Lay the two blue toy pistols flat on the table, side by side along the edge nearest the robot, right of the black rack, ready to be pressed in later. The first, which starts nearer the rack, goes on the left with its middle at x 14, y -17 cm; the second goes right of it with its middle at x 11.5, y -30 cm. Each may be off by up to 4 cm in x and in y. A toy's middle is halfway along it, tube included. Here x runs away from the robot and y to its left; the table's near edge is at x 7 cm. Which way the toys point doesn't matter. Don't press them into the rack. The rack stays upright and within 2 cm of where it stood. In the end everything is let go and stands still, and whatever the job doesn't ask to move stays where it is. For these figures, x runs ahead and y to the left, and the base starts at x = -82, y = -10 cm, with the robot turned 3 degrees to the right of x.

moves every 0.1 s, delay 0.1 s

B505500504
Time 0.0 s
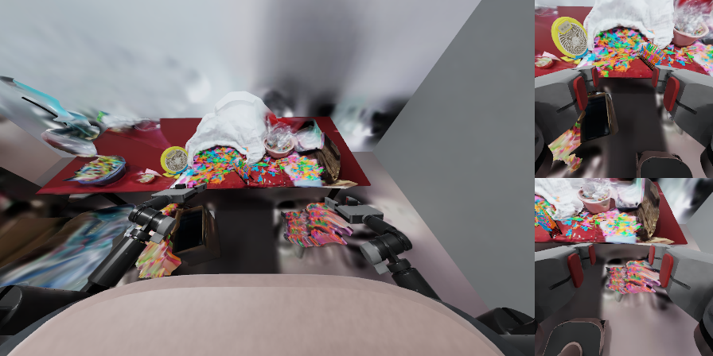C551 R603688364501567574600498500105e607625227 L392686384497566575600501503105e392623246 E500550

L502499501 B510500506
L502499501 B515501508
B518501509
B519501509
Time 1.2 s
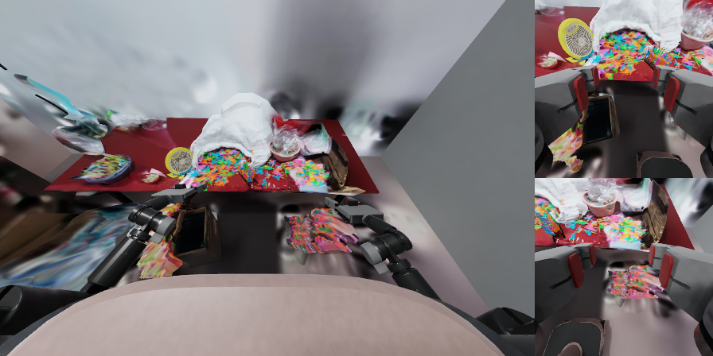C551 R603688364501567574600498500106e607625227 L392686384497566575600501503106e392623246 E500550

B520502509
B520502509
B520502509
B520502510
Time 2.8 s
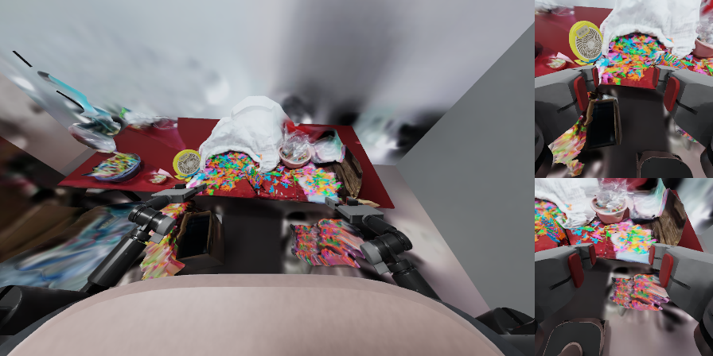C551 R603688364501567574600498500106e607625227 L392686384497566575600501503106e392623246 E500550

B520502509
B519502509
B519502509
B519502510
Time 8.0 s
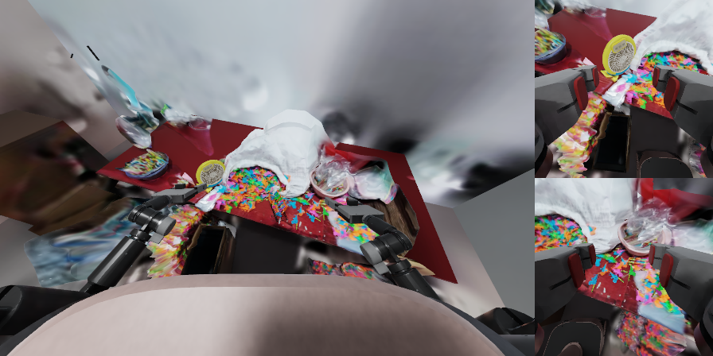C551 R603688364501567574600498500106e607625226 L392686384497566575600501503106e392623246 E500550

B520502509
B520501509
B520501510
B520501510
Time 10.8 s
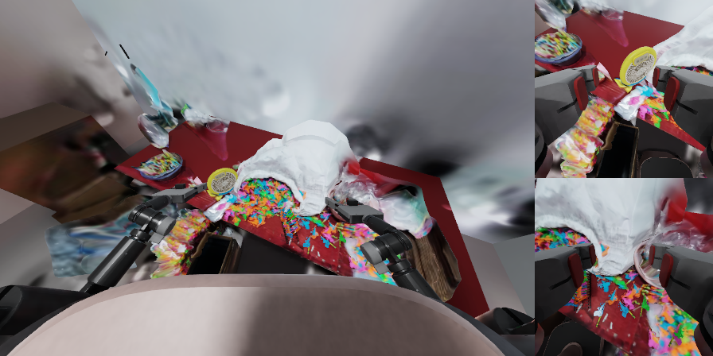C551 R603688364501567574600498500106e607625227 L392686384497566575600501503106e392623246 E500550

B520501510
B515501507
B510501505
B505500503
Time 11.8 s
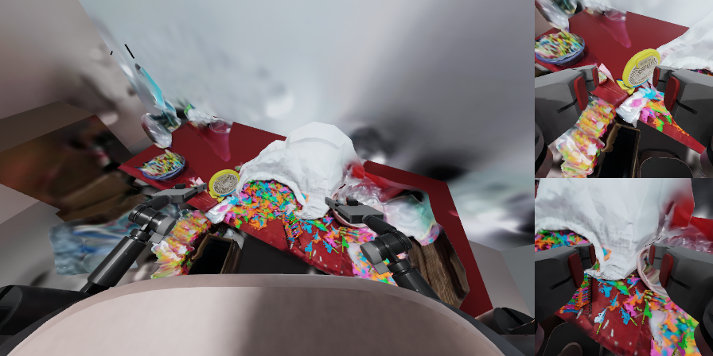C551 R603688364501567574600499500106e607625227 L392686384497566575600501503106e392624246 E500550

R500518500e500518500 L500518500e500518500
R500518500e500518500 L500518500e500518500
R499518500e500518500 L500518500e500518500
R500518500e500518500 L500518500e500518500
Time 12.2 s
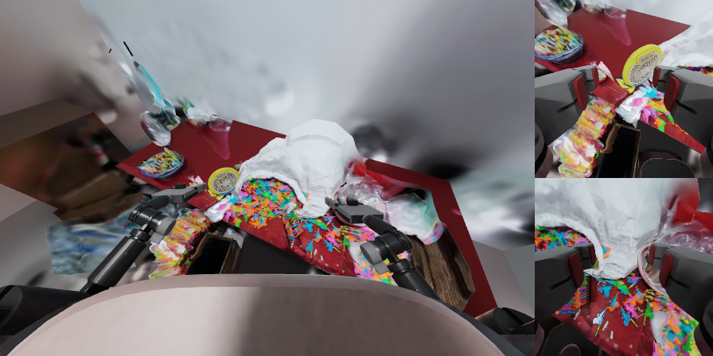C551 R603688364501567574600499500106e607625227 L392686384497566575600501503106e392623246 E500550

R500518500e500518500 L499518500e500518500
R500518500e500518500 L500518500e500518500
R500518500e500518500 L500518500e500518500
R500518501e500518501 L500518500e500518500
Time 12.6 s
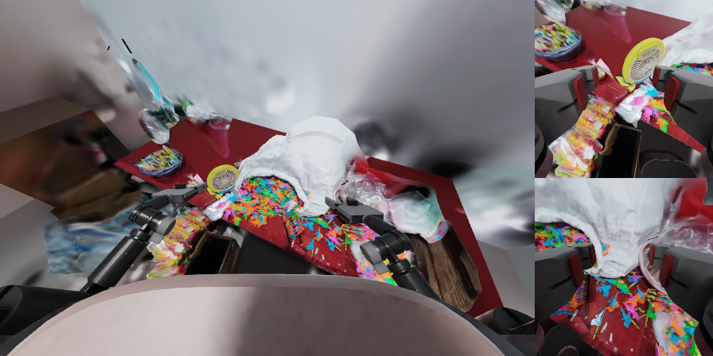C551 R603688364501567574600498500106e607625226 L392686384497566575600501503106e392623246 E500550

R500518501e500518501 L500518500e500518500
R500518500e500517500 L500518500e500518500
R500518500e500517500 L500518500e500517500
R500517500e500518500 L500518500e500518500
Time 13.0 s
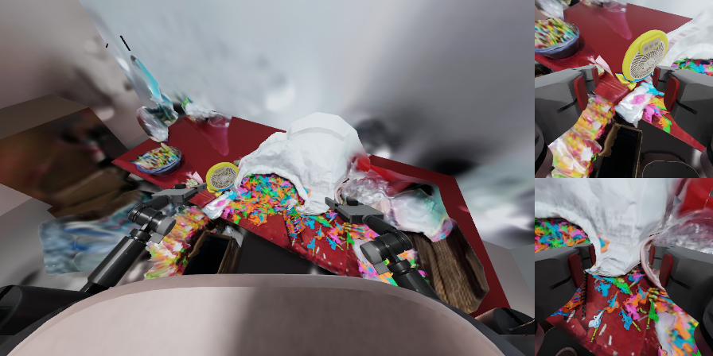C551 R603688364501567574600498500106e607625226 L392686384497566575600501503106e392623246 E500550

R500517500e500518500 L500518500e500518500
R499512500e500512500 L499512499e500512499
R500506500e500506500 L499506499e500506499
R500503500e500503500 L500503500e500503500
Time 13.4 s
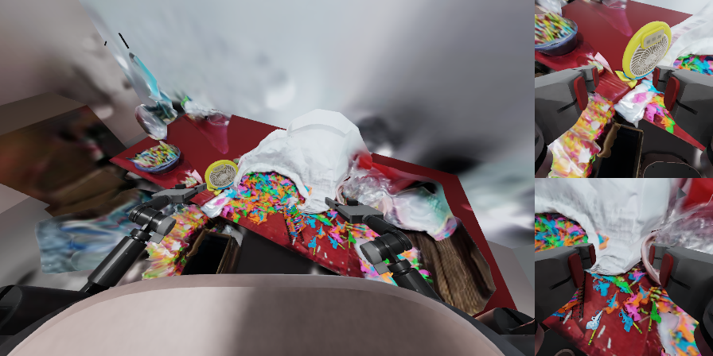C551 R603688364501567574600498500106e607625226 L392686384497566575600501503106e392623246 E500550

R500503500e500504500 L500503500e500504500
R500503500e500505500 L500503500e499505500
R500502500e501506501 L500503500e499506500
R500503500e500505501 L500503500e500505500
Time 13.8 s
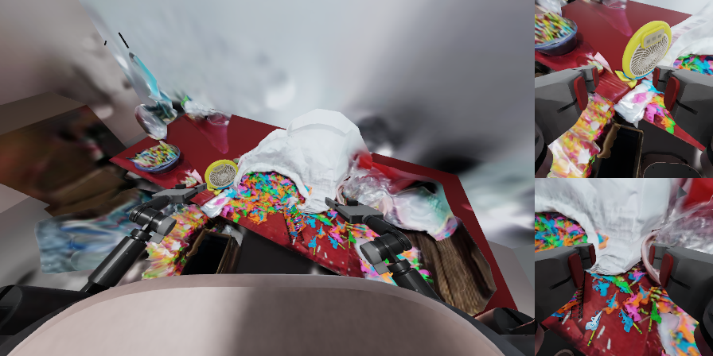C551 R604688364501567574600498500106e607625226 L392686384497566575600501503106e392623246 E500550

R500503500e500504501 L500503499e500504500
R500503500e500505501 L500503500e500505500
R500503500e500506501 L500503500e500506500
R500503501e500504501 L499503500e500504500
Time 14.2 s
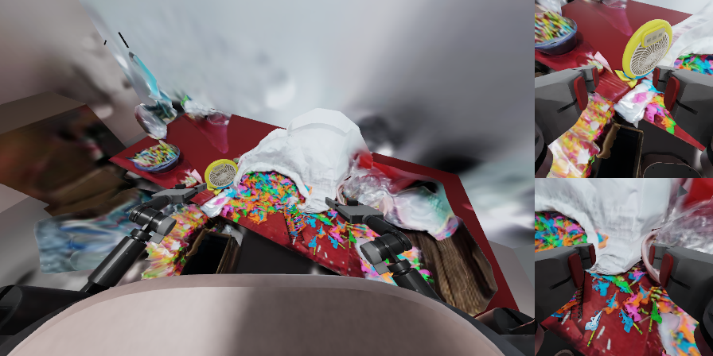C551 R604688364501567574600498500106e607625226 L392686384497566575600501503106e392623246 E500550

R500503500e500503501 L499503500e500503500
R499503500e500504500 L500503500e500504500
R500503500e501505501 L500503500e500505500
Re501505501 Le500505500
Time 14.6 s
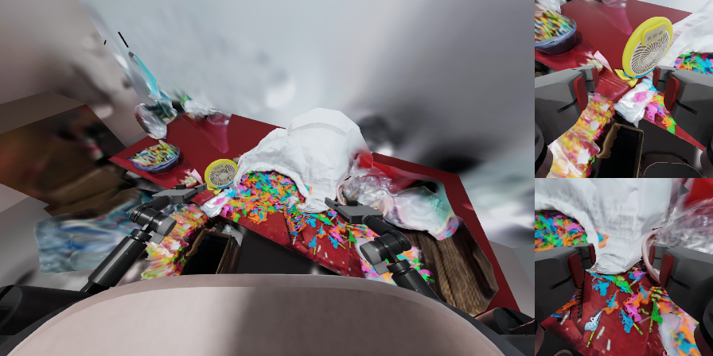C551 R603688364501567574600498500106e607625226 L392687384497566575600501503106e392623246 E500550

Re500503500 Le500503500
Re500500500 Le500500500
Re500500500 Le500500500
Re500500500 Le500500500
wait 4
R499501500e500500500
R499503499499501502500e501500501
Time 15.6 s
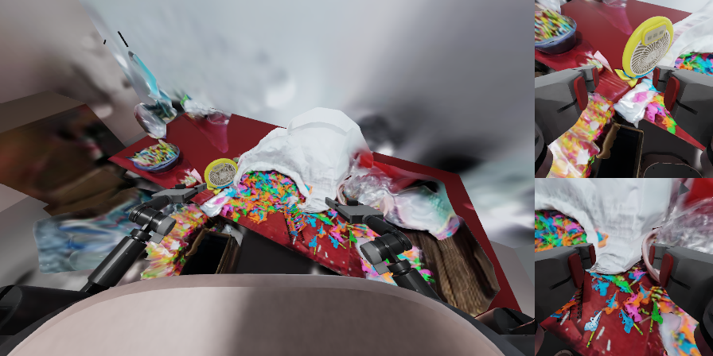C551 R603688364501567574600498500106e607625227 L392686384497566575600501503106e392623246 E500550

R498507498498503505500e501500503
R498511498498505507500e502500504
R497514497497507508500e503500505
R496517495495508509500e504500507
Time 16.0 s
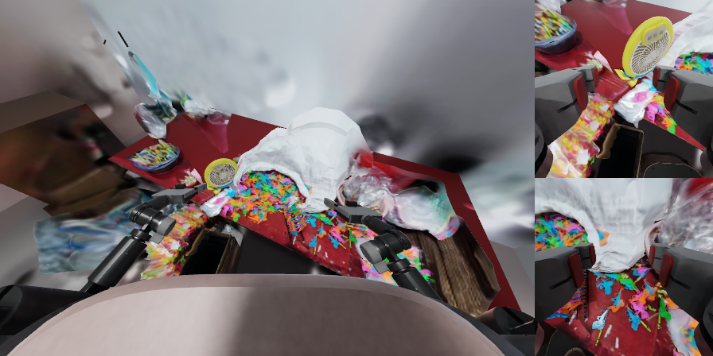C551 R602691363500569572600507494106e608625228 L392686384497566575600501503106e392623246 E500550

R496518495495509511500e504500507
R497520494494511513500e504500507
R497523492493512513500e505500508
R498524491493514514500e506499508
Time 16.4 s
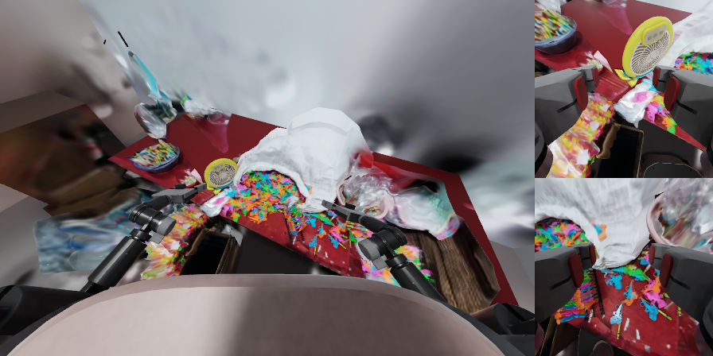C551 R601699360497575566595523478106e609625231 L392686384497566575600501503106e392623246 E500550

R499525490492516515500e506499509
R499526488492517514500e506499510
R501526487491518514500e507498510
R502526485490519515500e507498511
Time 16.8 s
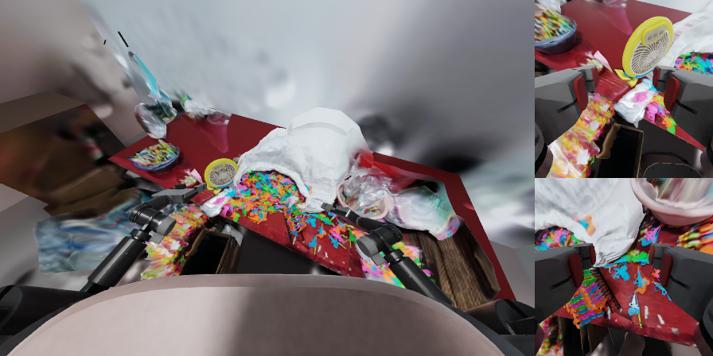C551 R600710355495582558579539452106e612624235 L392686384497566575600501503106e392623246 E500550

R504525486491521514500e507498511
R505525484490523514500e507498511
R506523483490523513500e507497512
R508522483490524512500e507497512
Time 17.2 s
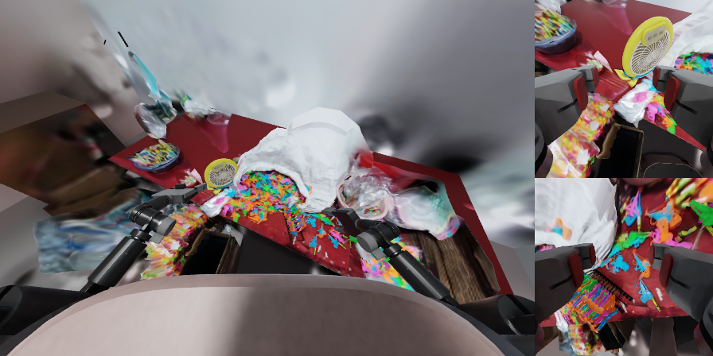C551 R601721348493588547548544424106e615623240 L392686384497566575600501503106e392623246 E500550

R508522481489524512500e507497512
R509520481489525511500e507496512
R510517482490526510500e507496511
R510516482491525509500e507496510
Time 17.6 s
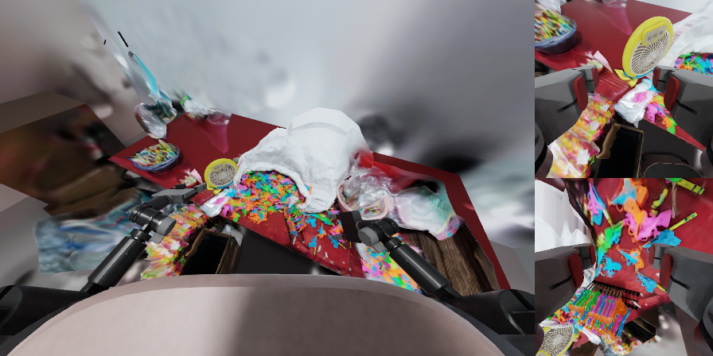C551 R604730340492594534508535407106e618621245 L392686384497566575600501503106e392623246 E500550

R511515482491524508500e506496510
R511512483491524507500e505496511
R510510484491524506500e505496510
R510509484492522505500e506495510
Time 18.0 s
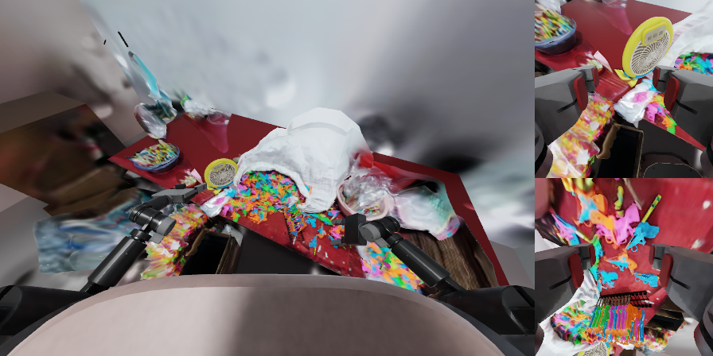C551 R608736332491597524468520407106e620620248 L392686384497566575600501503106e392623246 E500550

R510508485493520504500e506496508
R509507486493519504500e504496508
R508505489494518503500e503496508
R507504491495516502500e503497507
